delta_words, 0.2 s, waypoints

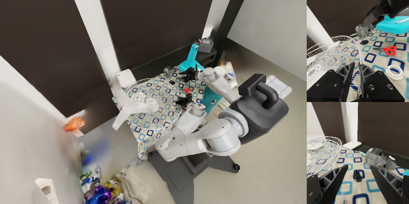R 216 885 829, -81 43 39, 43 0 90, 56. L 199 917 632, -31 50 81, 94 28 19, 10. Camera 996, 0 84 54, 100 0 0

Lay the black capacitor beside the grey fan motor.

R right 0 tipaway 0 open 1 L right 4 down 2 near 1 tipaway 0 close 10
